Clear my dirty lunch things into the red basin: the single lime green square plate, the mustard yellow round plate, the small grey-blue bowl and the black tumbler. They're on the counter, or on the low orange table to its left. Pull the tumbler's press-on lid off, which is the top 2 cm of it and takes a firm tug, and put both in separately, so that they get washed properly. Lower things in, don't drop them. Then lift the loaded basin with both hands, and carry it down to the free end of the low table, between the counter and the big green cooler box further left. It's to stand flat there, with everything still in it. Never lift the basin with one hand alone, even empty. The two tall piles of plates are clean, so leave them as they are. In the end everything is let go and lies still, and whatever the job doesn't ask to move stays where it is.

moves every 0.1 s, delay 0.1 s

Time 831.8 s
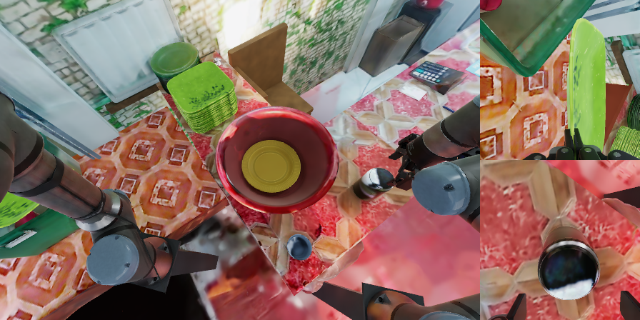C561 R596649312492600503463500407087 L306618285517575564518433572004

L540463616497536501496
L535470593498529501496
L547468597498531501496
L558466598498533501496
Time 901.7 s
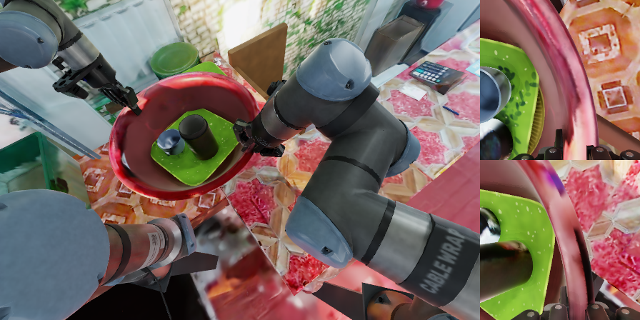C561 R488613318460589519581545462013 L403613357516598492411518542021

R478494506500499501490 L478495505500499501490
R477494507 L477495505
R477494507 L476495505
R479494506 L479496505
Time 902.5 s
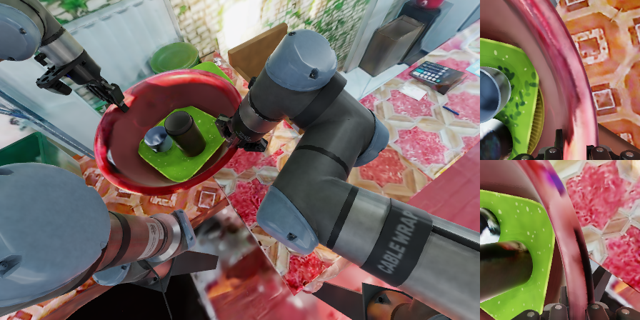C561 R479611321459589518581545463013 L393611359516598493410517541021

R479496507 L479498505
R479497507 L479499505
R479498507501499501490 L478499505
R477499508 L477500506
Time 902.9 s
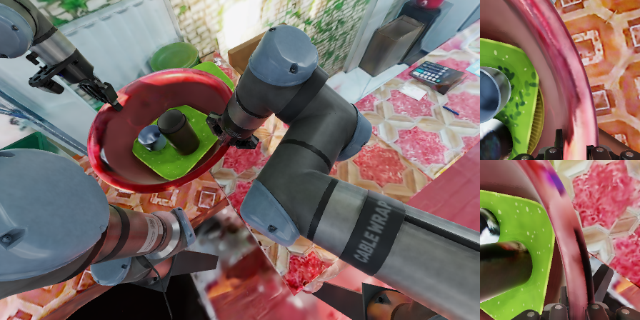C561 R474611323460590518582544463013 L388611361516598492410518540021

R477499509 L476500506500499500490
R479499508 L479500506
R479499508500499501490 L479501506
R479500508 L478502506
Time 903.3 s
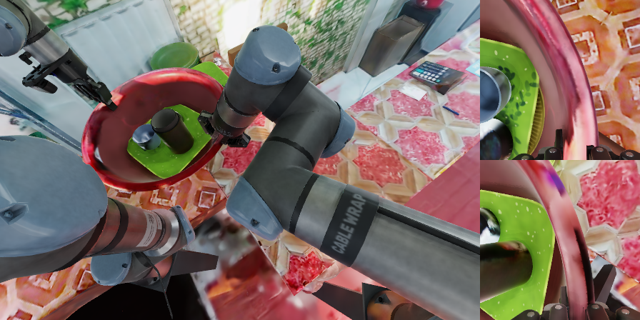C561 R468612325459589518582545464013 L382611362516598492410518540021

R477501508 L477503506
R476502508 L476504506501499500490
R479502507 L479503505
R479502507500499501490 L479504505
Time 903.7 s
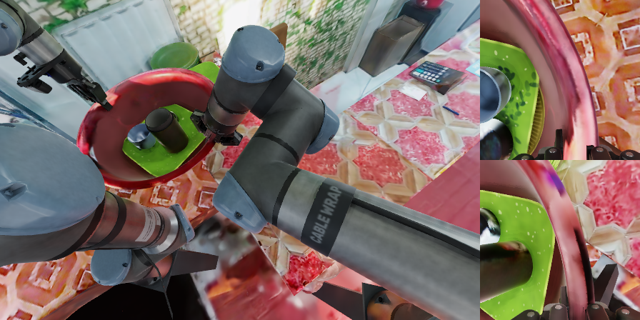C561 R463613326459590518582545464013 L377612363516598493410518539021

R479503508 L479504506
R478504508 L478505506
R477505508501498501490 L477506506500499500490
R480504507 L480505506
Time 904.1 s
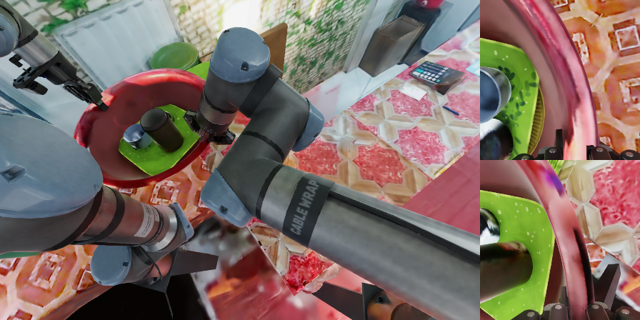C561 R458614328459589517582545465013 L372614364516598493410518539021

R480505507 L480506505
R480506507 L480507505
R479507507 L479509505501499501490
R478507507 L478510505
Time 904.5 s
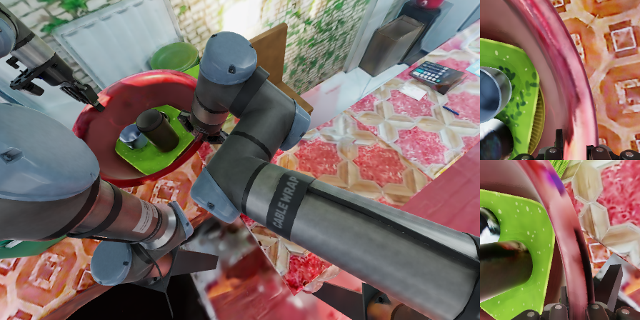C561 R454616330459589517583545466013 L367616366516598493409518538020

R480506507 L480509504
R481507506 L480510504
R481508506500499501490 L480511503500499500490
R480509506 L480512503
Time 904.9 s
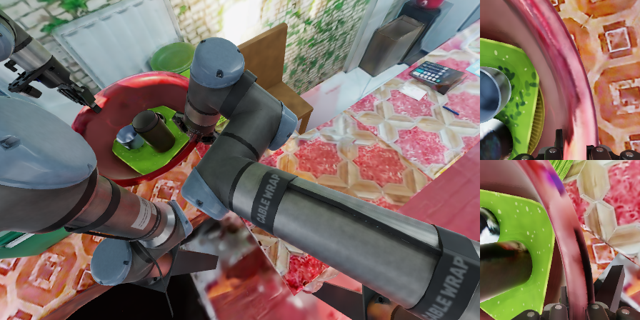C561 R450619331459589517583545466013 L363618366516598493409517538021

R480510506 L479513503
R482509505 L482511503
R482510504 L482512502
R482511504500499501490 L482513502500499500490
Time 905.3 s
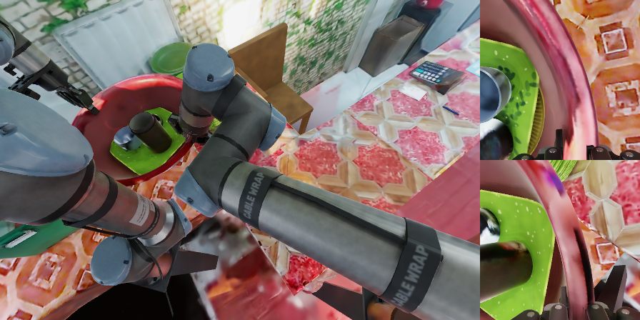C561 R445622332458589517583545466013 L358621367516598493409518537021

R482512504 L482514501
R481513504 L481516501
R483511503500499500490 L483514501
R484512502 L483515500
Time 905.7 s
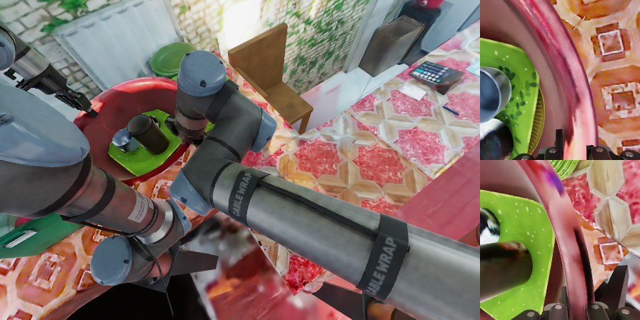C561 R441625333458589516583545467013 L354624367517598493409518536021

R484513502 L484515500500499500490
R484514502501499501490 L483516499
R483515502 L483517499
R485513501 L485515499
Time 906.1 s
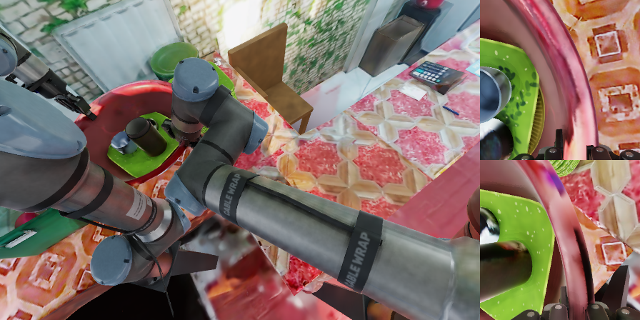C561 R438629333459590516583545467013 L351628367517598493408518536020

R485514501 L485516498500499501490
R486514500500499501490 L486517498
R485515500 L485518497
R485516500 L485519497
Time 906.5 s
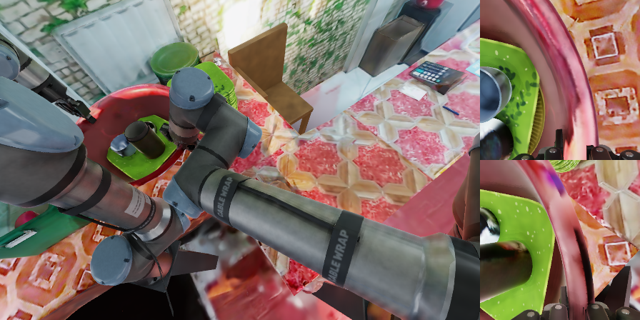C561 R435633333458589516583545468013 L347632367516598493408518535020

R486514499 L486517497
R487515499 L487518497500499500490
R487515498 L487518496
R487516498501499501490 L487519496
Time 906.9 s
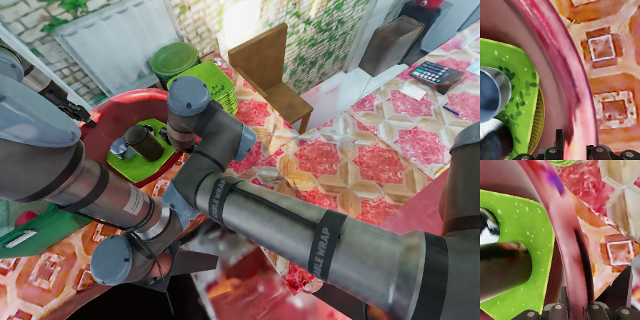C561 R432637333458589516584545468013 L345636366516598493408518535020

R487517498 L487520495
R488516498 L489518496
R489516497 L489518495
R489517497 L490519495
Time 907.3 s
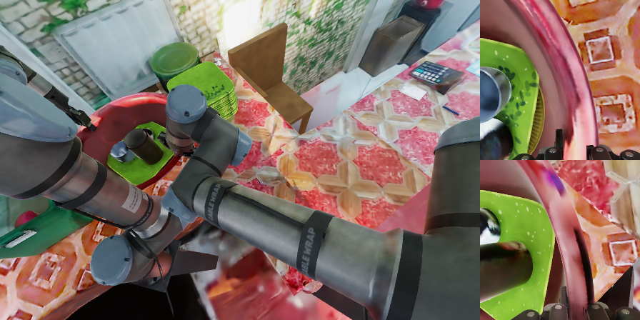C561 R429642332458589516584545469013 L342641365517598493408518534021

R489518496 L490520494501499500490
R489519496500499500490 L490521494
R490517496 L491519495
R491517496 L491519495
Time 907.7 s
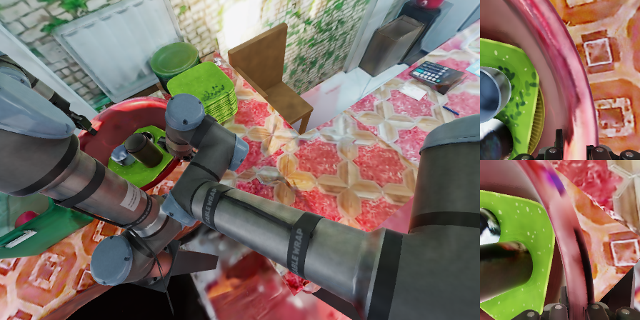C561 R428646331458589516584545469013 L339645363516598494408518534021

R491517496 L492519495
R491518495 L492520495
R491519495 L492521494
R492517495 L493519495
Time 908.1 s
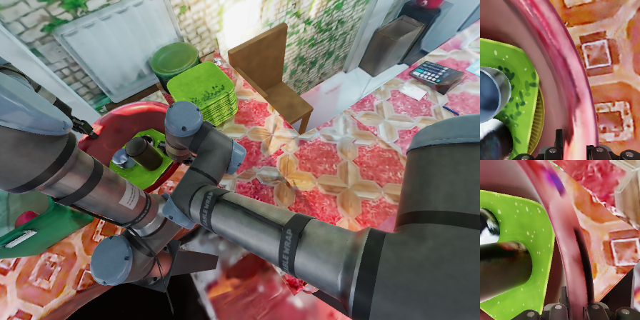C561 R426651330459590515584544469013 L337651362517598494408518534021

R492518495 L493520495
R492518495 L493520494
R492519495 L493521494
R492520495500499501490 L493522494500499500490
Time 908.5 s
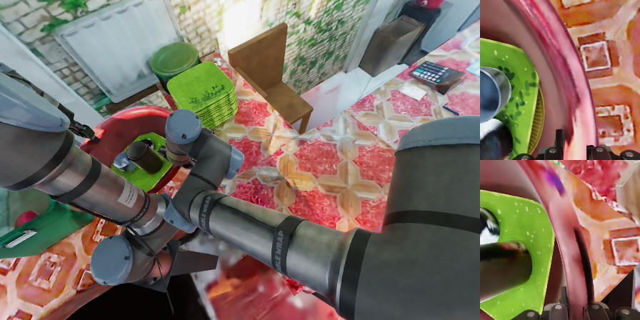C561 R424655329459590515584544469013 L336655361517598494408518534021

R493518496 L494520494
R493518496 L494520494
R493519495 L494520494
R493520495 L494521494
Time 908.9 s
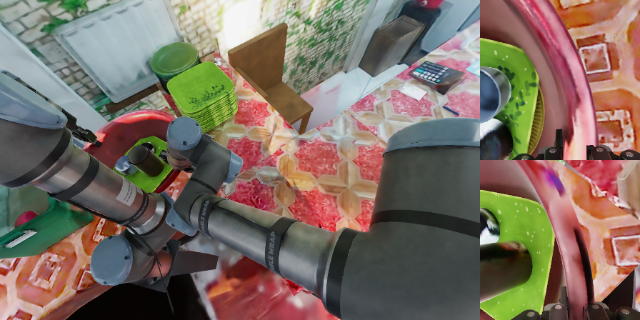C561 R423660328458590515584544470013 L334660359517598494407518533021

R493521494 L494522494
R494518495 L495520495
R494518495 L496520495
R495519496 L496521495
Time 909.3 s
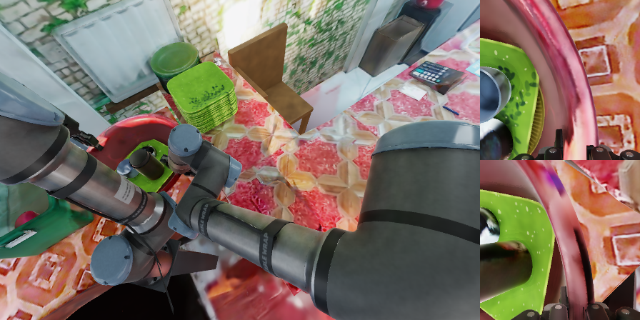C561 R422666327458590515584544470013 L333665358517598494407518533021

R494520496 L496522495
R494521495 L496523495
R495518496 L496520495
R495519496 L496521495
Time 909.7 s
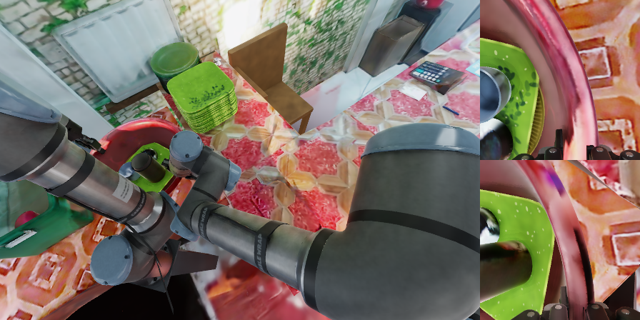C561 R421671326458590515584544470013 L332670357517598494407518533021

R495519496 L497521496
R495520496 L497522496
R496521496 L497523495
R496518497 L497520496
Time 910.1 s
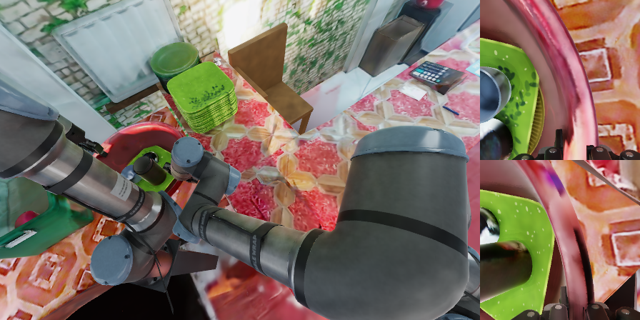C561 R420676325458590515584544470013 L331675356517598494407518533021

R496519497 L497521496
R496519497 L497521496
R496521497 L497523496
R496522497 L497524496
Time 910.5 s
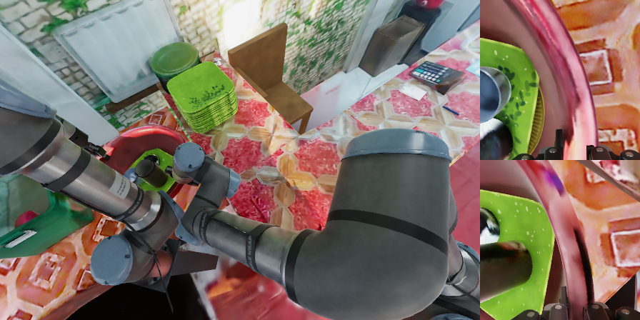C561 R419681324458590515584544470013 L331680355517598494407518533021

R497519497 L498521497
R497519498 L498521497
R497519498500499501490 L498521497
R497521498 L498522497500499500490
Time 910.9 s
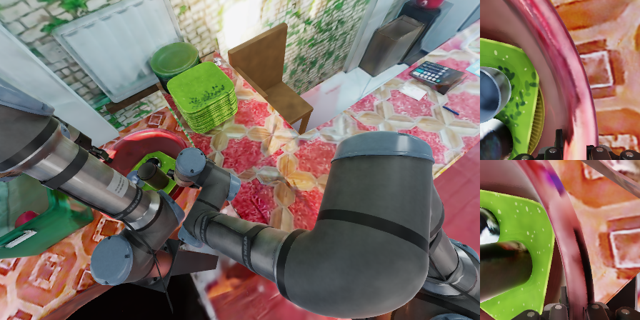C561 R419686323458590515584544470013 L330685354517598494407518533021

R497522498 L498524497
R497519498 L499521497
R497519498 L499521498
R497520498 L499521498
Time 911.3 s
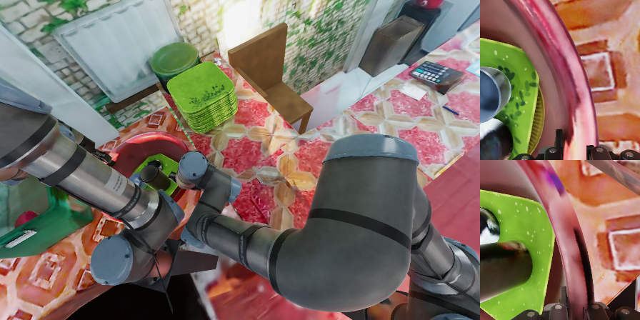C561 R419692323458590515584544470013 L330691353517598494407518532021

R497521498 L499523498
R497522498 L499524498
R497519498 L499521499
R498518498 L499520499
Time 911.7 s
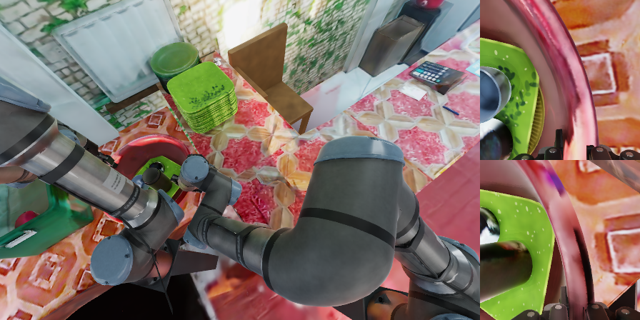C561 R419697322458590515585544470013 L330696353517598494407518532021

R498517499 L499519499
R498516499 L499519499
R498516499 L499518500
R498515499 L499516500
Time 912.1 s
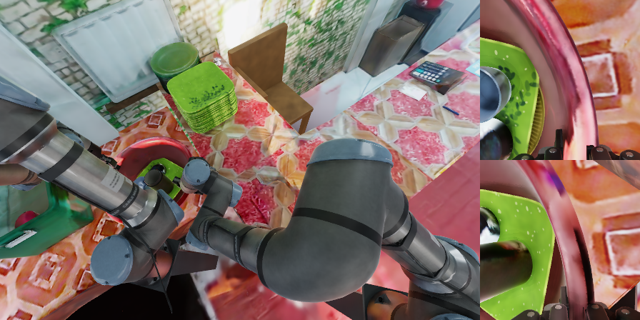C561 R419701322458590515585544470013 L330701353517598494407518532021

R498513500 L499515500
R498512500 L499513500
R498508500 L499510500
R498507500 L499509500
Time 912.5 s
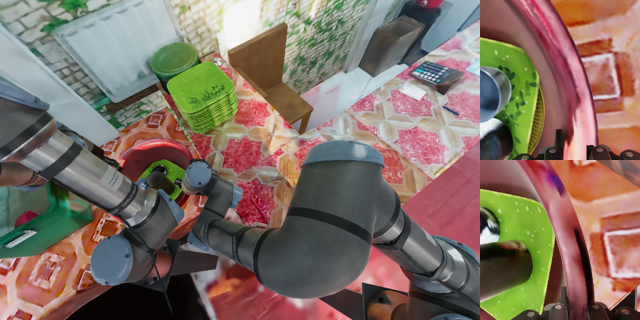C561 R418705322458590515585545470013 L330704352517598494407518532021

R498506500 L499508500
R498506500 L499508500
R498506500 L499508500
R498506500 L499507500
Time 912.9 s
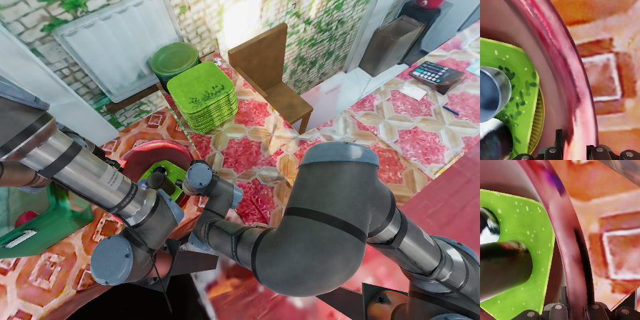C561 R419707322458590514585544470013 L330706352517598494407518532021

R498505500 L499507501
R498505501 L499506501
R498504501 L499506501
R498504501 L499505501
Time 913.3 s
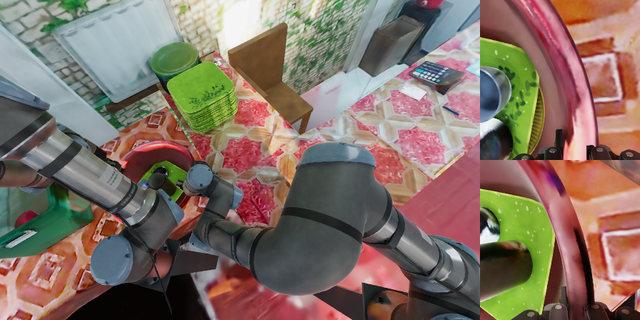C561 R418708322458590514585544470013 L330708352517598494407518532021

R498503501 L499505501
R498502501 L499504500
R498502501 L499503500
R498502500 L499503500
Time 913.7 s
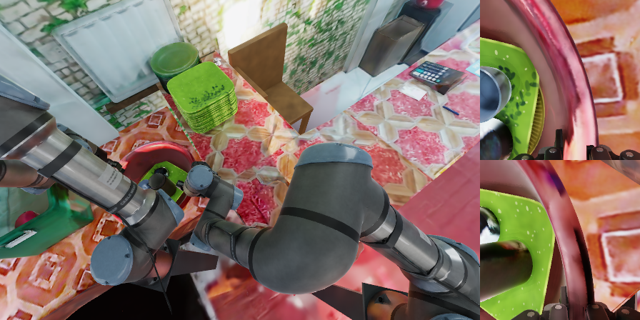C561 R418709322458590514585544470013 L330709352517598494407518532021

R498502500 L500503500
R498502500 L500504500
R499502500 L500504500
R499502500 L500504500
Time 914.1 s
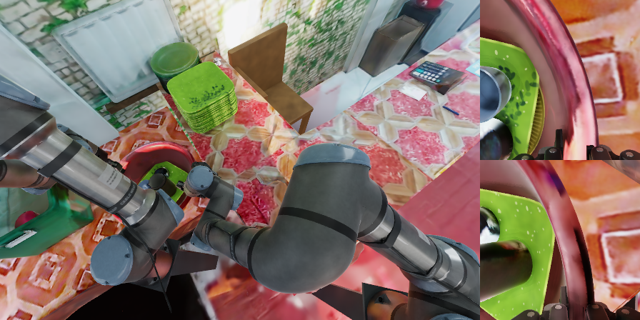C561 R418710322458590515584545470013 L330710352517598494407518532021

R499502500 L500504500
R498502500 L500504500
L500503500
L500503500
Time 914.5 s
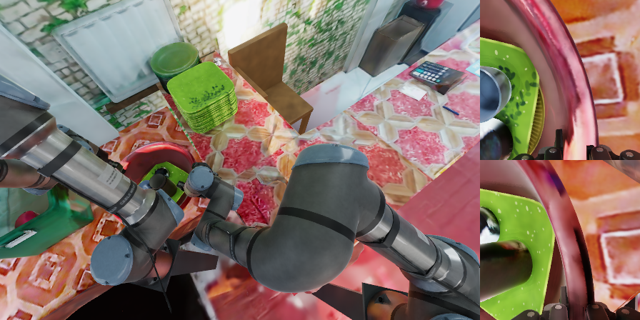C561 R418711322458589515584545470013 L329711352517598495407518532021

hold
hold
hold
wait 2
R500499500500500500540 L501500500500500500540
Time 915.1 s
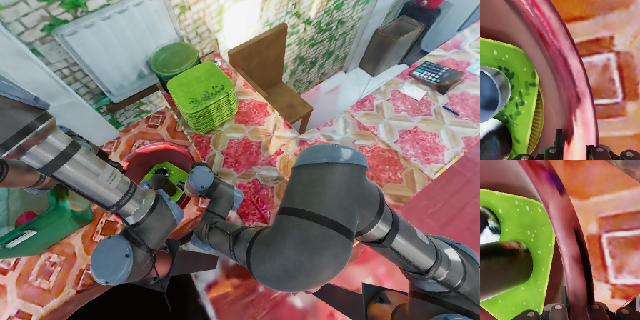C561 R418711322458589515584545470013 L329711353517598495407517532021

R500499500500500500540 L501500500500500500540
R500499500500500500540 L501500500500500500540
R500499500500500500540 L501500500500500500540
R500499500500500500540 L500500500500500500534
